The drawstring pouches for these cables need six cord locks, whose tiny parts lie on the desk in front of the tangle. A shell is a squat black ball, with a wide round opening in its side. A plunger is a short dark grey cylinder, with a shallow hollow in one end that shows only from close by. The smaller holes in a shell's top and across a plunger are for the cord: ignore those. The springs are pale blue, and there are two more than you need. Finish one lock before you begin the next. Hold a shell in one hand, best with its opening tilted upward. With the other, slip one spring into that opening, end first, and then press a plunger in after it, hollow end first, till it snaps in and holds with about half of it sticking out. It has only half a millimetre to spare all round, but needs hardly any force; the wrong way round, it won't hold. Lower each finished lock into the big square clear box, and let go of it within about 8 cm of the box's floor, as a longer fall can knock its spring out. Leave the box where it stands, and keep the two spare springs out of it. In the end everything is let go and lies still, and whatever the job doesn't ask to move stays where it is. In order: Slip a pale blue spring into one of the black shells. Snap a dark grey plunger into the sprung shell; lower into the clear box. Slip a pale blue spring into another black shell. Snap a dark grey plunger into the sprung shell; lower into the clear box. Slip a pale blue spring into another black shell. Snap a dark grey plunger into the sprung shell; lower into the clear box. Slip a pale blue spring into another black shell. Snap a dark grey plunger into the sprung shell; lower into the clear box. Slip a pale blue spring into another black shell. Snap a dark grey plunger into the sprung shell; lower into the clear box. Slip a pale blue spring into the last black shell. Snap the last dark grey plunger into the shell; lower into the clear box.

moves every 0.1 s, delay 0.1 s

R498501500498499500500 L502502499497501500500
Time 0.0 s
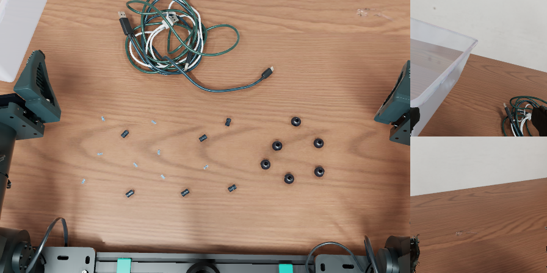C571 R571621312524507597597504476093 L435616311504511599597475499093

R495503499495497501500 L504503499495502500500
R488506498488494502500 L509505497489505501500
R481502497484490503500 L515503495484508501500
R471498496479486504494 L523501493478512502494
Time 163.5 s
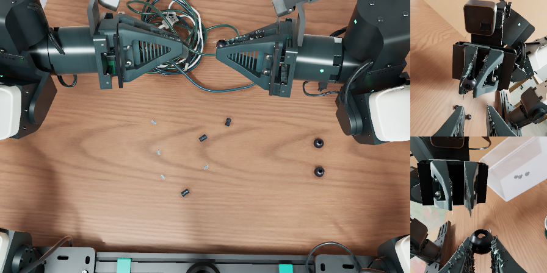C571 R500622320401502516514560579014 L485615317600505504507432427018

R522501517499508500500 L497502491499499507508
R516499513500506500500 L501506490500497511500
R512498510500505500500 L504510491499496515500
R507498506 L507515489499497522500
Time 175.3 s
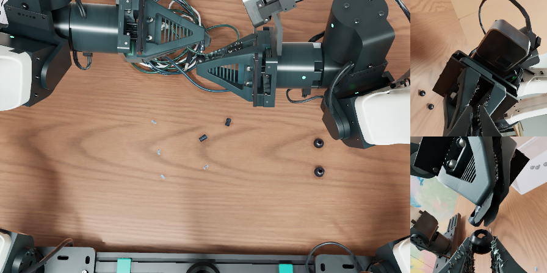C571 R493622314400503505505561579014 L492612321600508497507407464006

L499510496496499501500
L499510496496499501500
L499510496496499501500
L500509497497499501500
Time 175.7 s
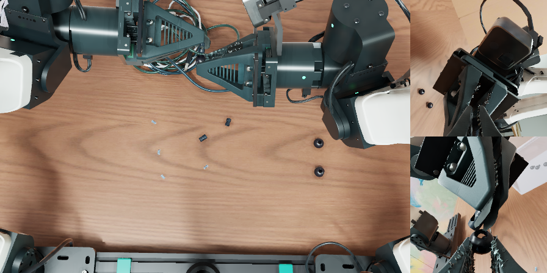C571 R493622314400503505505561579014 L492612320600508497507406466006

L500508497
L500508498
L499507498
L499507499
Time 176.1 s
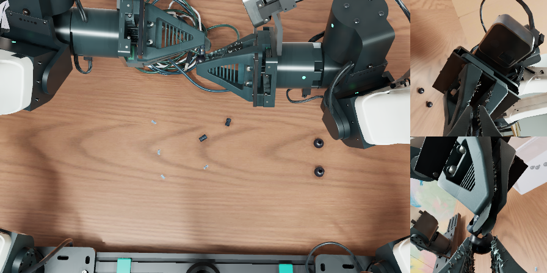C571 R493622314400503505505561579014 L492613320600508497507406466006

L499507499
L499506499
L499504500
L500503500
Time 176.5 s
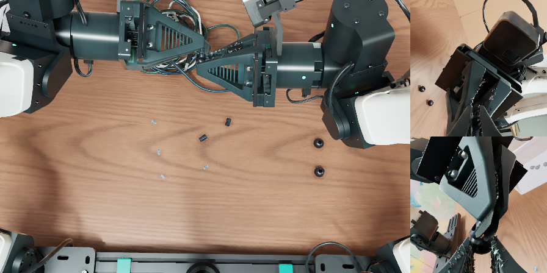C571 R493622314400503505505561579014 L492614319600509497507406468006

L500502500
L500502500
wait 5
L499502501
L499503502
L499503502
L499504503
L499503503501500500500
L499503502503500500500
L499503502509501500500
L499503501515502501500
L499502500520503501500
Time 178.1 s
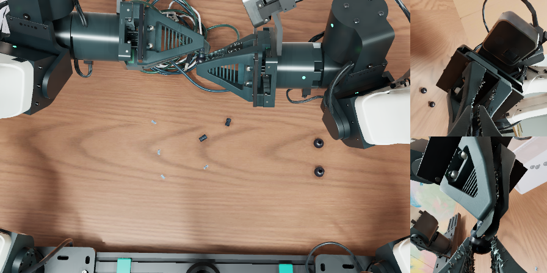C571 R493622314400503504505561579014 L492614319600509498507407464006

L499502500523503501500
L499502499523503501500
L500500498524503501500
L500500497524504501500
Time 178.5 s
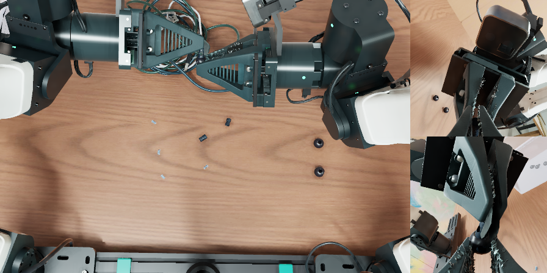C571 R493622314400503505506561579014 L492614319600510497507416446006

L500500497524504501500
L500500496522503501500
L500501496520503501500
L500502496516502501500
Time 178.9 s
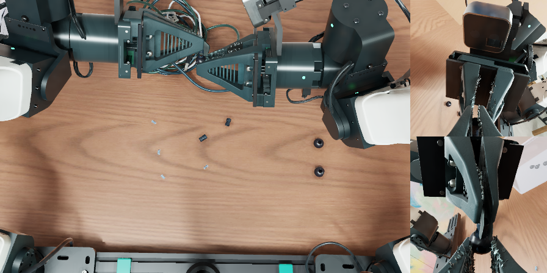C571 R493622314400503505506561579014 L492613318599510497505430429006

L500502497512502501500
L500500499508501500500
L500500499505501500500
L500500499503501500500
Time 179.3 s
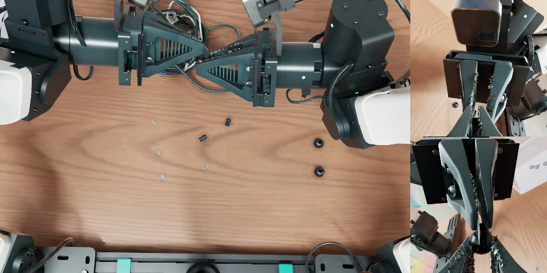C571 R493622314400503505506561579014 L492614317599511496504438422006

hold
hold
hold
hold
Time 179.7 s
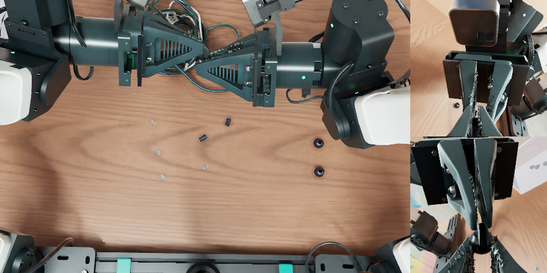C571 R493622314400503505506561579014 L492614317599511496504440420006

hold
R500500500500500500517
R500500500500500500517 L500500500
R500500500500500500510
